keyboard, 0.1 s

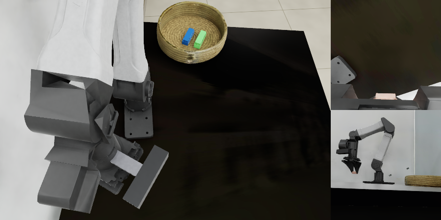R -139 465 132, 0 100 0, -48 0 -88, 34. Camera 540, 0 89 46, 100 0 0

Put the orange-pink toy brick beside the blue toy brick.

> d28 r3 w3 i1 x34
